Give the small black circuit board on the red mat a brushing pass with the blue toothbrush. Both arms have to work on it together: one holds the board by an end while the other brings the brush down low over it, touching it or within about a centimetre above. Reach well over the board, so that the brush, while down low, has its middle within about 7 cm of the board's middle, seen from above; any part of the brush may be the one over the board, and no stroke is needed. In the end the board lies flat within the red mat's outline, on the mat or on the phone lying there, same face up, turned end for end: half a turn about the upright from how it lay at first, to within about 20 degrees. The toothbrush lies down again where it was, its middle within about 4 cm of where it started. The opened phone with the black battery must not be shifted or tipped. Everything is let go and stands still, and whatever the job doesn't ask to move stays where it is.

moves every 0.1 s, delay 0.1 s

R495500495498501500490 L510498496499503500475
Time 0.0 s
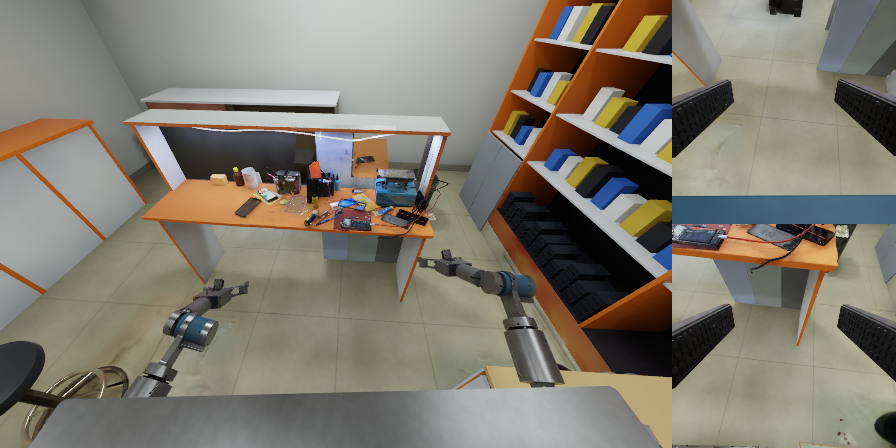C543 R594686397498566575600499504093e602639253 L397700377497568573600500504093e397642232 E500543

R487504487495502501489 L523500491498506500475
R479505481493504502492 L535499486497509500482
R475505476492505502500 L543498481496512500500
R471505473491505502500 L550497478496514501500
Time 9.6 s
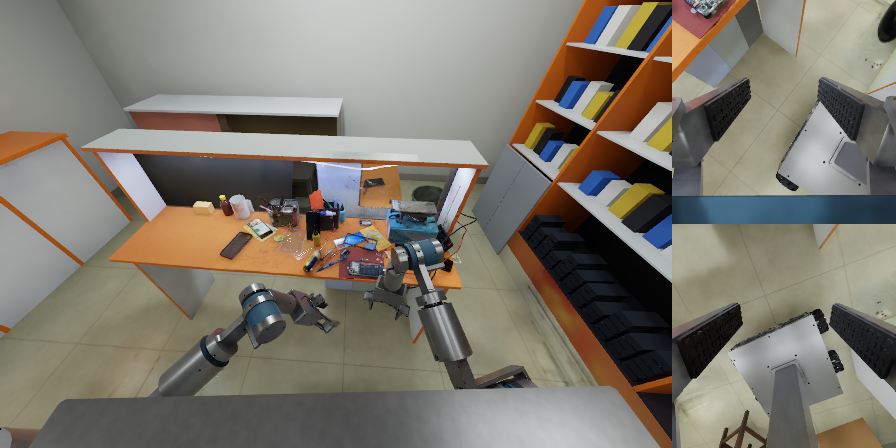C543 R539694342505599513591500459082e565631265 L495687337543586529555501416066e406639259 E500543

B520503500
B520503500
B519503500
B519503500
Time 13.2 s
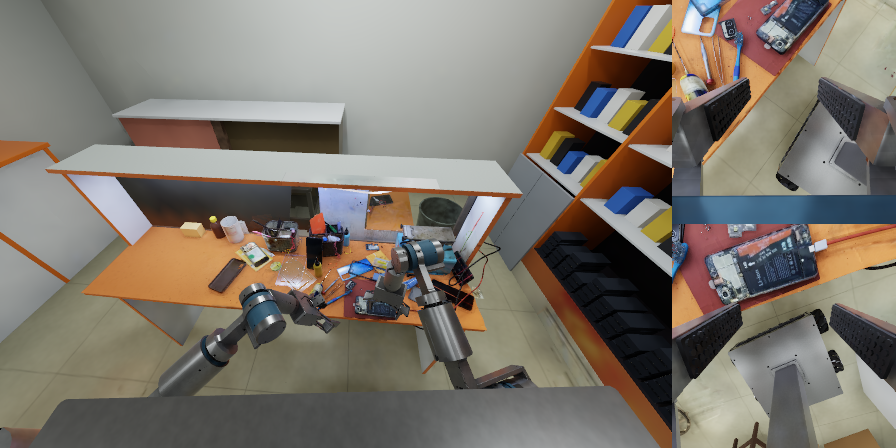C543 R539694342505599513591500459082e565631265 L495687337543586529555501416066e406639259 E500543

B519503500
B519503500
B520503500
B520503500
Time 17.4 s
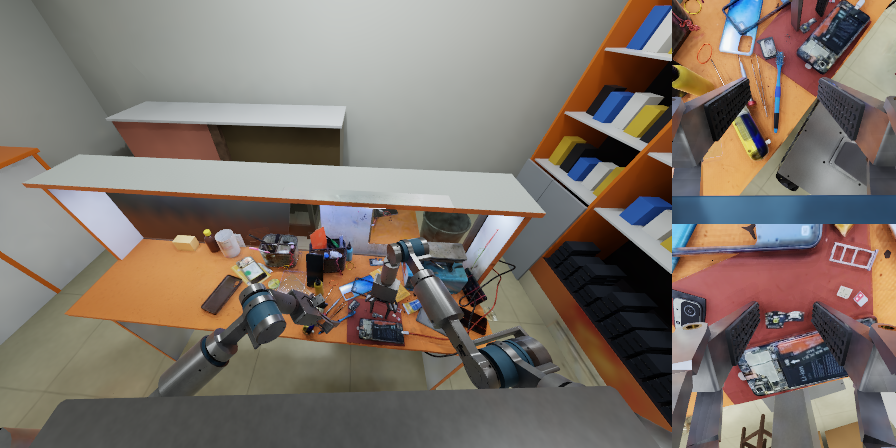C543 R540716352500600500591500459052e571625281 L495687337543586529555501416066e406639259 E500543

R500504500
hold
Re505501502
R500500500500501500483e505501502
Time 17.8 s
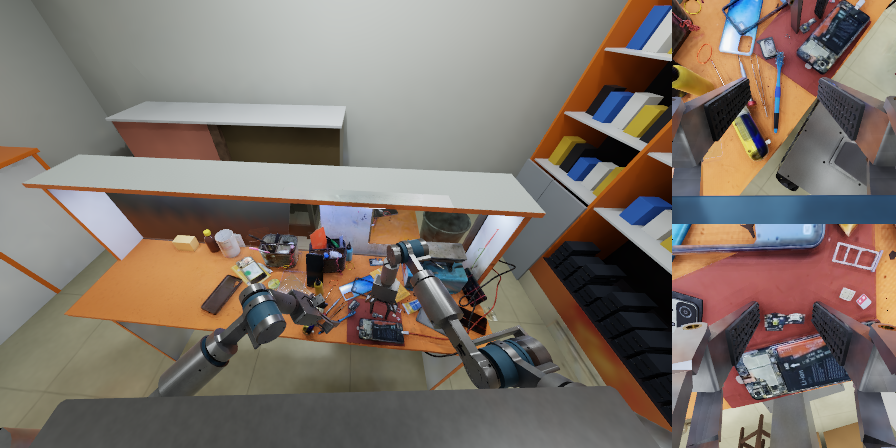C543 R540717352500600500592500460052e571625281 L495687337543586529555501416066e406639259 E500543

R500500500500500500483
R500499500500500500487
R499500499
R499499500500500501495
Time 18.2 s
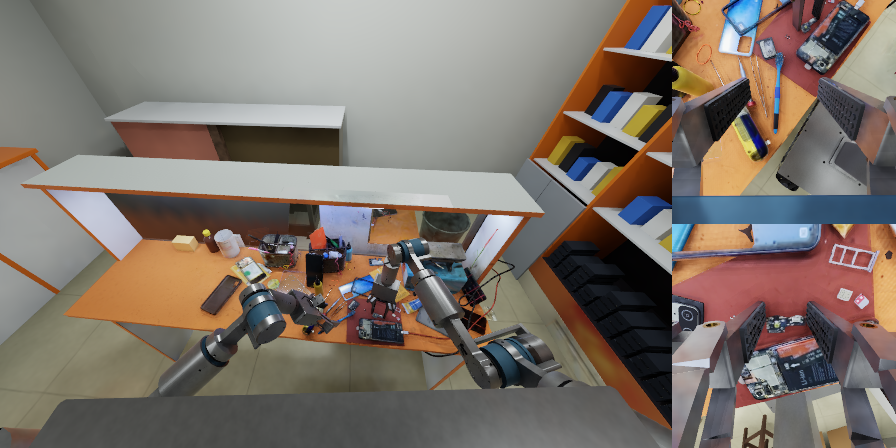C543 R540717352500600500591500459040e572625282 L495687337543586529555501416066e406639259 E500543

R500500499500500500495
R500497503500500500505
R500494507
R501496508
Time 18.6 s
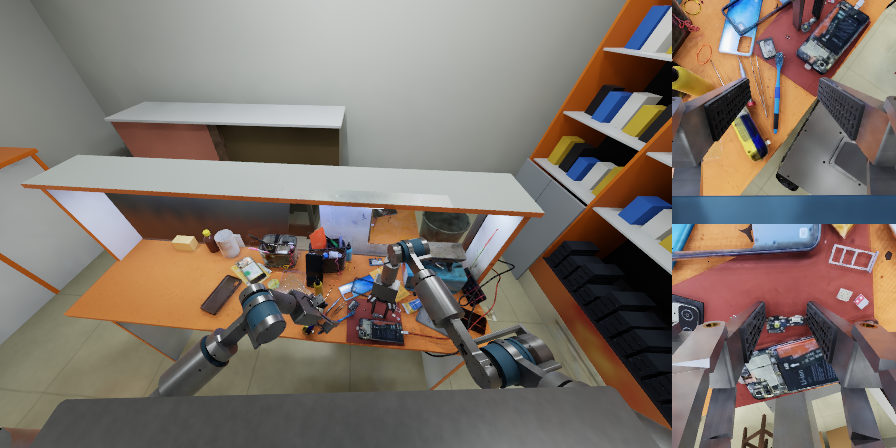C543 R540716353500600500591500459040e572625282 L495687337543586529555501416066e406639259 E500543

R501498508
R500502505
R500505502
R500504500500500500514
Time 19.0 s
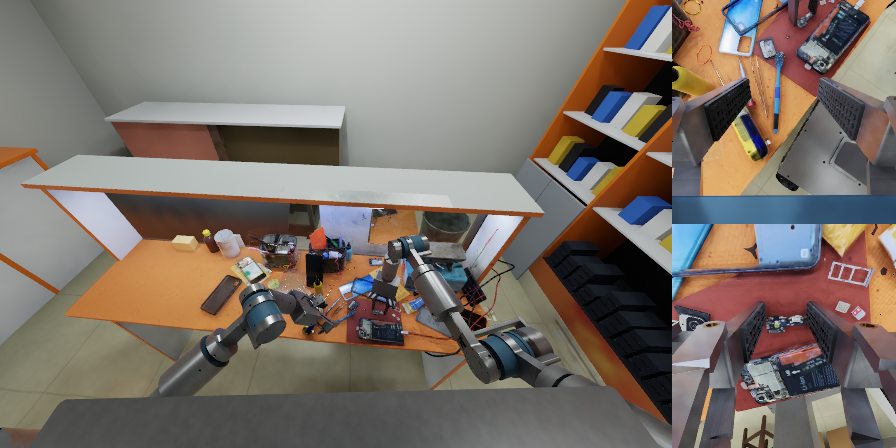C543 R541716355500600500591500459040e572623285 L495687337543586529555501416066e406639259 E500543

R500501500500500500513
R499500500500500500511
hold
hold
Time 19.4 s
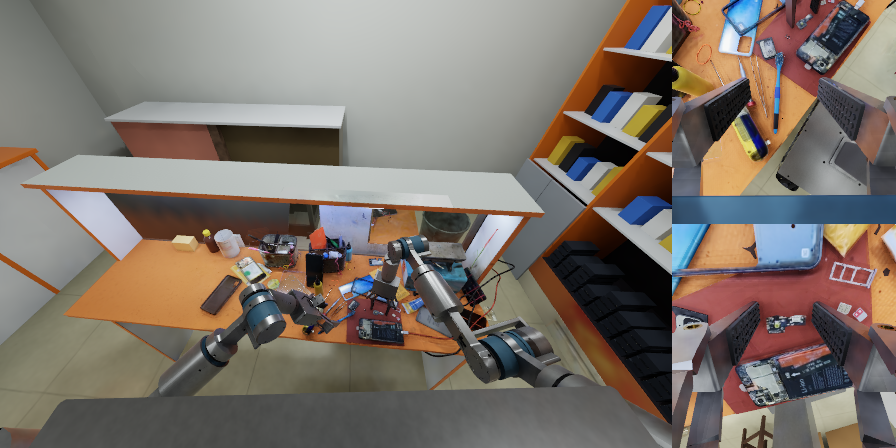C543 R541717355500600500591500459052e572623285 L495687337543586529555501416066e406639259 E500543

hold
hold
R500494500 L501504501500501500460
R500489500 L502508502500501500460
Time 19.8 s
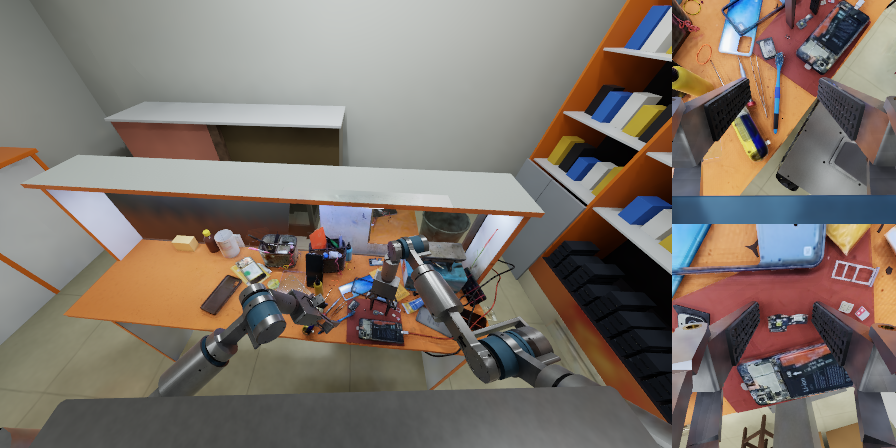C543 R540717355500600500591500459052e572623285 L495687337543586528554500416061e406639259 E500543

R499488500500493500477 L503513504500501500468
R498490500500485500477e508500504 L504516505500501500488
R497494500500473500485e510499506 L504518506
R497497500500462500500 L504520506500501501500
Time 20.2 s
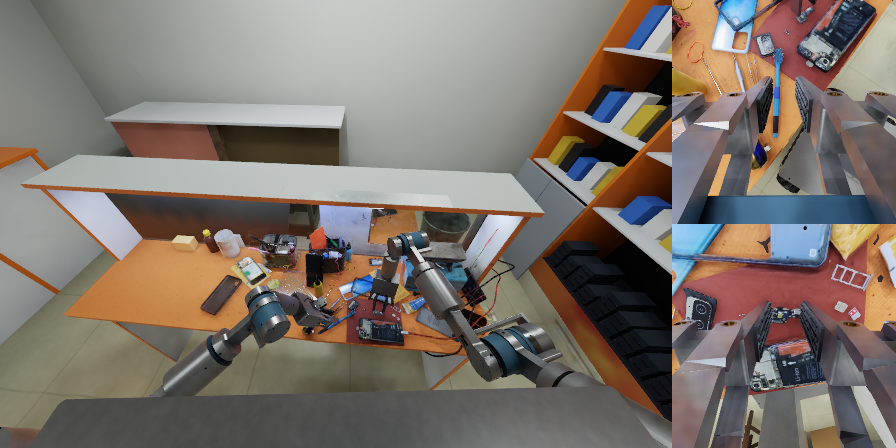C543 R539713355500600499597500476028e573623286 L496694338543586528553500415023e406639260 E500543

R496498499500458500500 L505521506500502501500
R496499499500457500500 L505521507
R496500499500457500500 L505520507500502500500
R495500500500457500500 L505520506e499497509
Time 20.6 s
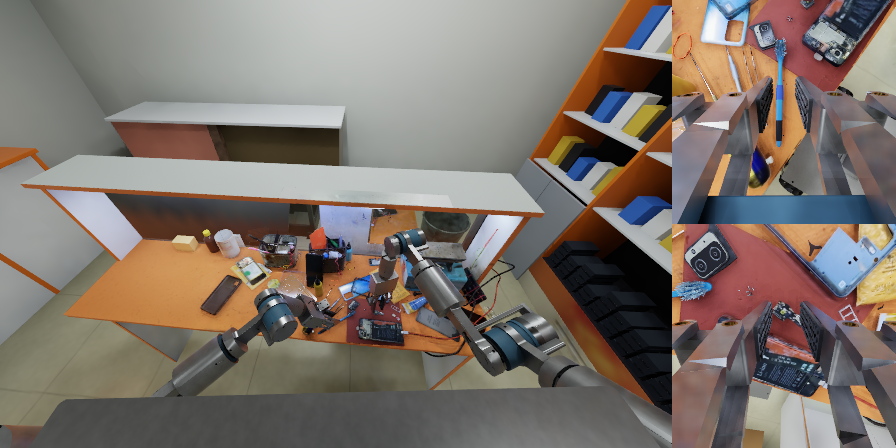C543 R537712355500600499592500539028e576622288 L498703341543586526551501414023e407638261 E500543

R495500499500458500500 L505517506
R495499499500459500500 L504515505500501500500
R497500500500470500500 L502510503
R498500500500481500500 L501507502
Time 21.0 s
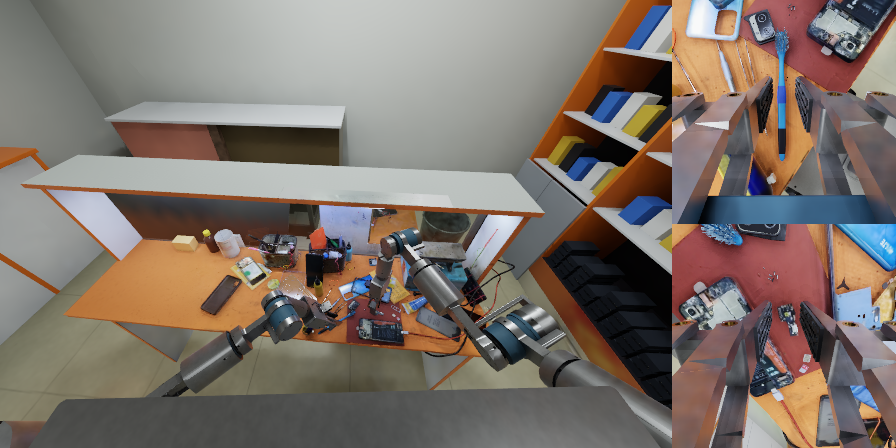C543 R535712354500600499553500585028e577621290 L499710343543587526550501413023e407637263 E500543

R499500500500491500500 L501503501
hold
Le498498504
Le498498504
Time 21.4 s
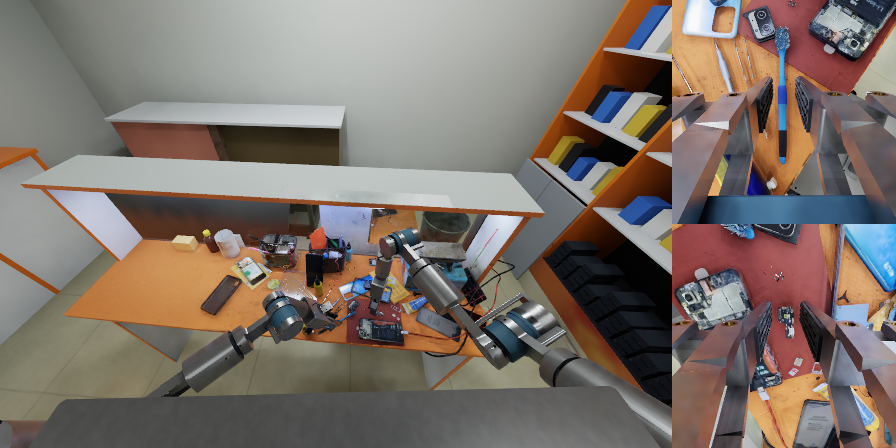C543 R535712354500600499542500591028e577621290 L500711343543586526550501413023e407637264 E500543

hold
hold
hold
R502505499501497500500 L499506501
R504510498501495500500 L498511501499500501500
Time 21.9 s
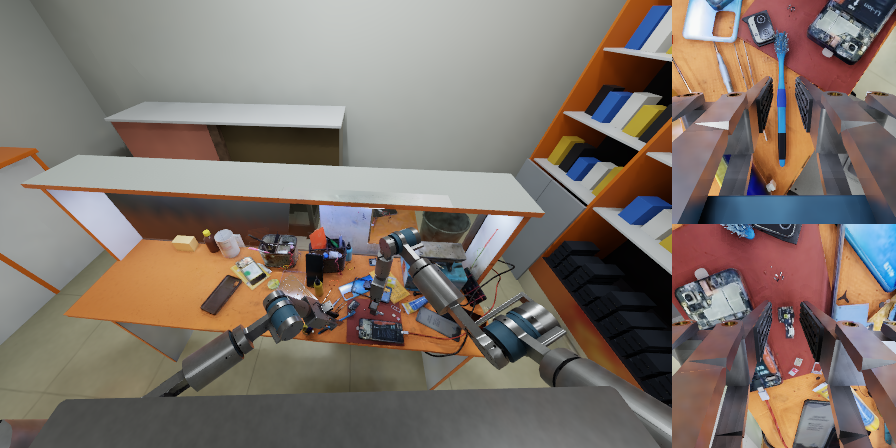C543 R535712354501600500541500591028e578621290 L500711344544586526549501413023e407637264 E500543

R503511498 L499511501
R501510500 L500509501
R500507500 L501506500
R500504500 L500504500
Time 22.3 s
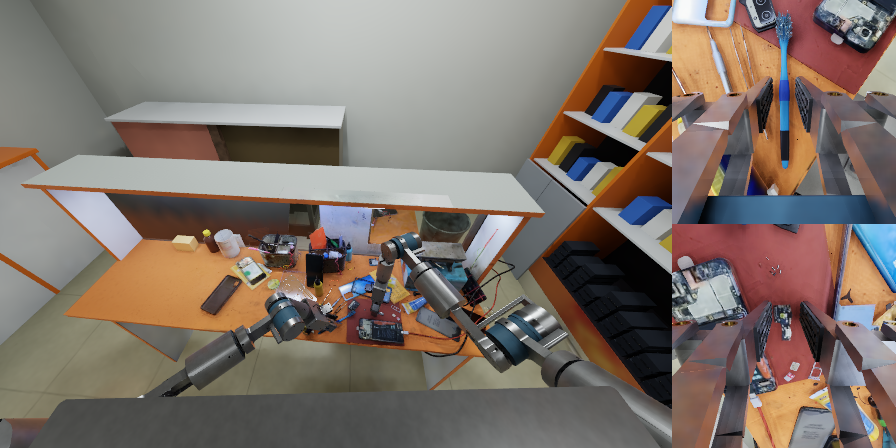C543 R537716354501600501538499592028e579622289 L499716344542587525550501413023e407637265 E500543

R500502500
hold
R500500500500500500485 L500500500500500500477
R500500499500500500485 L500500500500500500477
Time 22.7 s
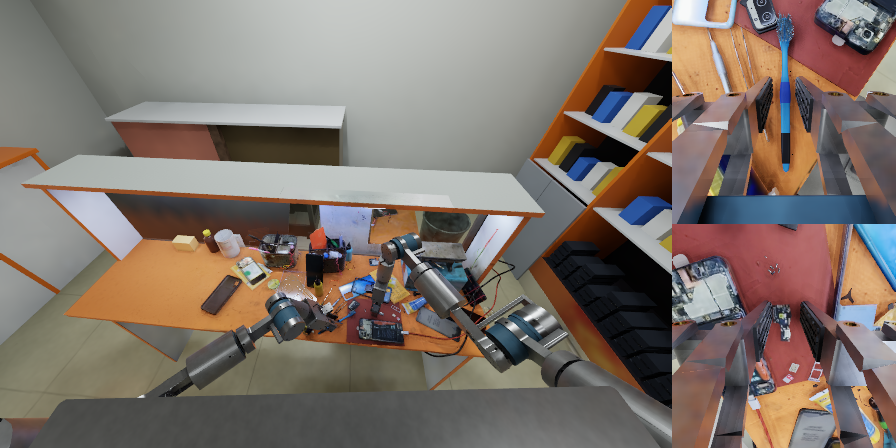C543 R537716354501600501538499593027e579622289 L500716344543587525550500413018e407637265 E500543

R500501499500501500489 L500500499500500500487
R501502498 L500500500501500500491
R500499500500500500495 L500500500501500500491
R500499500500500500495 L500500500500500500491
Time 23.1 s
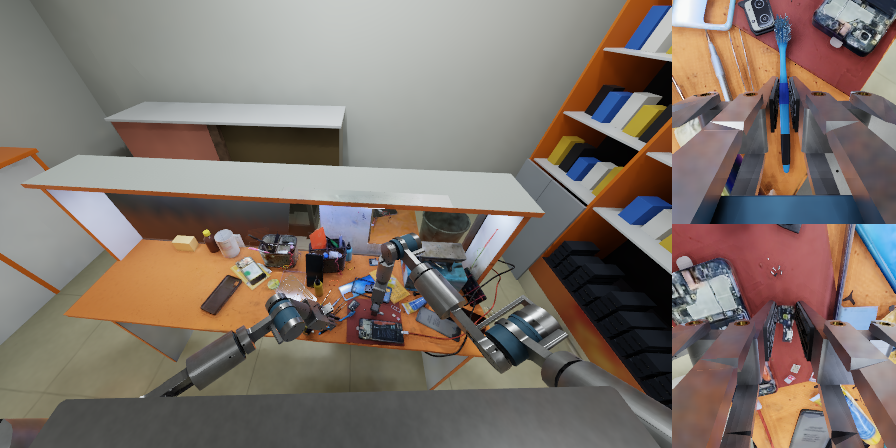C543 R536716354500600501538499593019e579622289 L500716344543587525550501413010e407637265 E500543

R500496500500500500505 L500495500
R501493500 L500491500
R501491501500508500500 L502487499500502500491
R500491502500516500500 L504483498500504500491
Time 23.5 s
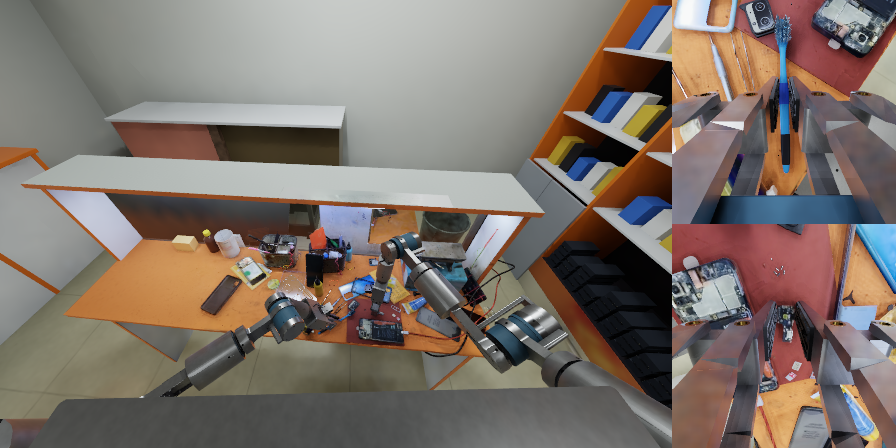C543 R536715354500600500540500592019e578622289 L500714344543587525549501413010e407637265 E500543

R500492503500529500500 L508481497500508500491
R501493505500541500500 L511482496500510500491
R500496505500543500500 L512489497500510500491
R500499505500543500500 L512497496500511500491
